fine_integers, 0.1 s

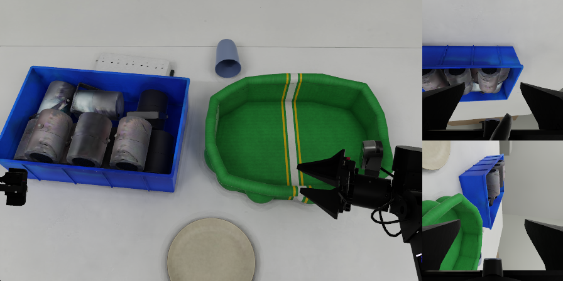R 265 -170 203, 31 92 -25, 9 23 97, 88. L 248 390 229, 50 5 -86, 3 100 7, 87. Camera -33 -5 862, 50 1 -86, 1 -100 -1
26475,-17008,20289,4006,23058,17972,8780,24796,39035,22871,623,26116,875,8659

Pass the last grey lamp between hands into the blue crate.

26490,-17004,20289,4000,23053,17973,8780,24062,39105,23106,537,26137,967,8780
